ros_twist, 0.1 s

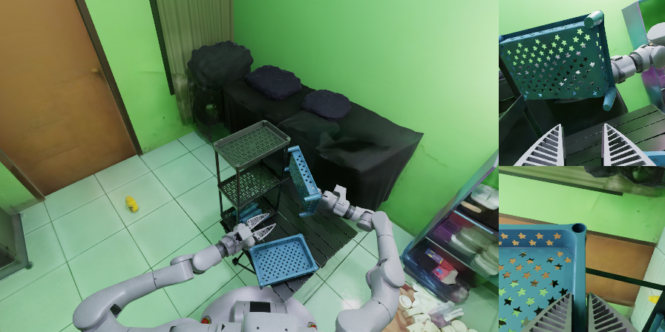R 689 -172 226, 49 87 5, 19 -4 -98, 13. L 462 -15 253, 66 -74 -16, -74 -58 -34, 40. Camera -125 59 1187, 70 2 -72, 5 -100 2

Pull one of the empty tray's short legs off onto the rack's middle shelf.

right_twist: {linear: {x: 0.000, y: 0.000, z: 0.000}, angular: {x: 0.00, y: 0.00, z: 0.00}}
right_gripper: {position: 0.000}
left_twist: {linear: {x: 0.042, y: -0.032, z: 0.014}, angular: {x: 0.13, y: -0.17, z: -0.07}}
left_gripper: {position: 0.041}
